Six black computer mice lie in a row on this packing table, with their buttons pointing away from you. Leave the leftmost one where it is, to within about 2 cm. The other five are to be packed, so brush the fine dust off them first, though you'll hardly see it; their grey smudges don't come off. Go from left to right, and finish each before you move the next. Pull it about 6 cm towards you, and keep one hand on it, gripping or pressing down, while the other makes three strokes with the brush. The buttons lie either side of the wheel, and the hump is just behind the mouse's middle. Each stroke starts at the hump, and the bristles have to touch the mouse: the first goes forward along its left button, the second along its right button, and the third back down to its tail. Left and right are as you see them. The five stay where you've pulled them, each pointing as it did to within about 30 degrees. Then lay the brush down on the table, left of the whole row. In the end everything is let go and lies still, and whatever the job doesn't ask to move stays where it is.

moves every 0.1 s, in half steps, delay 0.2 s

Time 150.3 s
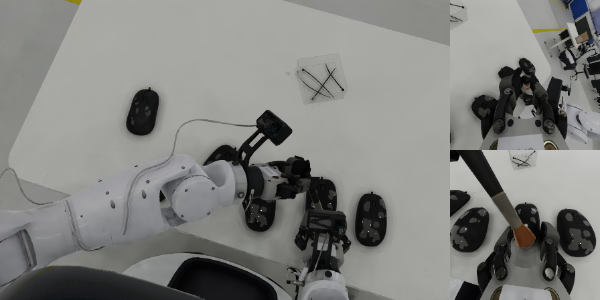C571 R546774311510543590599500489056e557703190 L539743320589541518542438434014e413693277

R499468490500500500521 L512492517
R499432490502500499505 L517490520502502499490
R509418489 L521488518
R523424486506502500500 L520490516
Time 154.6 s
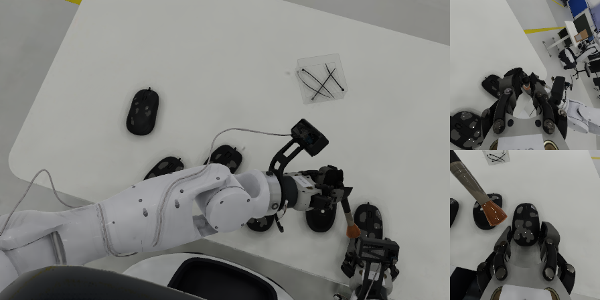C571 R568774296514543589599500485057e566696180 L554741313590540516539439431014e425694277

R489506468 L525512479
R496506482 L512508492
R499506490 L503504497
R500506494 L498504501
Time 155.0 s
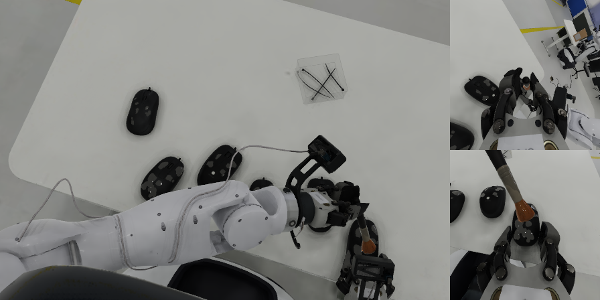C571 R566774290514543589599500485057e566694175 L560742307590540516539439431014e430695275

R500506494 L498504501
R500506494
R500506494
R500506494
R501506496
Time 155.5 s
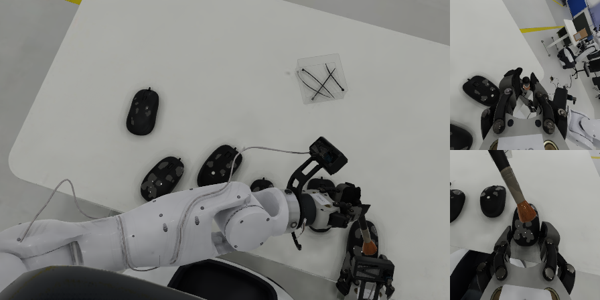C571 R566774289514543589599500485057e566694174 L561743307590540516539439431014e430695274

R501506496
R501506496
R501504496
R501504496
R499504496
R499504498
R499504498
R499504498
R499504498
R499504498 L495520497
R499504498 L494540496
R499504498 L494534506499498503490
R499504498 L495514523
R499504498 L491516541
R499504498 L488520559501496504490
